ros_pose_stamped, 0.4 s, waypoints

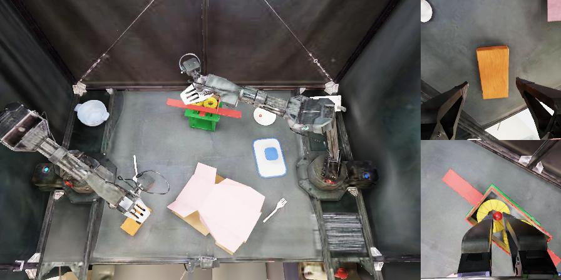R 264 35 192, 42 22 -88, 49 -87 2, 11. L -142 259 73, 1 1 -100, -58 -81 -1, 69. Camera -308 4 1033, 42 -2 -91, -2 -100 1
right_pose: {position: {x: 0.2636, y: 0.0348, z: 0.1919}, orientation: {x: -0.937, y: -0.248, z: -0.239, w: 0.055}}
right_gripper: {position: 0.0108}
left_pose: {position: {x: -0.1416, y: 0.2592, z: 0.0735}, orientation: {x: -0.952, y: 0.306, z: -0.003, w: 0.007}}
left_gripper: {position: 0.0694}

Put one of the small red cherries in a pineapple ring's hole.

right_pose: {position: {x: 0.2631, y: 0.0380, z: 0.1999}, orientation: {x: -0.935, y: -0.249, z: -0.245, w: 0.067}}
right_gripper: {position: 0.0000}
left_gripper: {position: 0.0698}
